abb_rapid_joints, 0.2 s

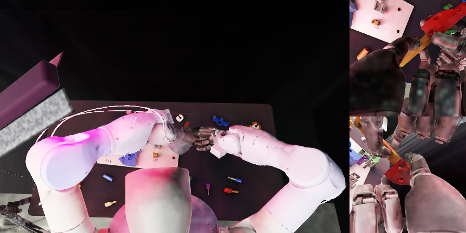R joints 136 -42 -72 107 42 18 -1, 415 -81 249, -7 100 5, -21 -7 98, 50, tips -56 -59 201, -53 -120 202, -28 -74 101, -8 -76 93, 11 -84 84. L joints 142 -7 -48 99 -123 -29 25, 391 -64 255, 51 -10 -86, -42 -90 -14, 7, tips -42 88 189, -43 102 189, -28 79 96, -7 80 91, 12 87 82. Camera 74 -35 1201, 41 -1 -91, -3 -100 0
T_ROB_R: MoveAbsJ [135.7,-41.5,-71.7,107.1,41.7,17.7,-1.4], vmax, fine, tool0;
T_ROB_R: g_MoveTo 50.5;
T_ROB_R: Set_thumb [-56.4,-58.9,201.2];
T_ROB_R: Set_index [-53.1,-119.9,202.2];
T_ROB_R: Set_middle [-28.2,-74.5,100.9];
T_ROB_R: Set_ring [-8.4,-76.0,92.8];
T_ROB_R: Set_little [11.2,-84.0,83.8];
T_ROB_L: MoveAbsJ [142.4,-7.0,-47.5,98.6,-122.9,-29.5,25.2], vmax, fine, tool0;
T_ROB_L: g_MoveTo 6.6;
T_ROB_L: Set_thumb [-41.9,88.0,189.5];
T_ROB_L: Set_index [-42.5,102.0,189.4];
T_ROB_L: Set_middle [-27.7,78.8,96.3];
T_ROB_L: Set_ring [-6.9,80.3,90.8];
T_ROB_L: Set_little [12.4,86.7,82.1];

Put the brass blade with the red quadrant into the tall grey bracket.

T_ROB_R: MoveAbsJ [135.9,-41.7,-71.8,107.6,41.5,17.6,-1.2], vmax, fine, tool0;
T_ROB_R: g_MoveTo 58.4;
T_ROB_R: Set_thumb [-57.5,-56.4,201.4];
T_ROB_R: Set_index [-54.3,-122.8,202.6];
T_ROB_L: g_MoveTo 0.0;
T_ROB_L: Set_thumb [-42.1,87.7,189.7];
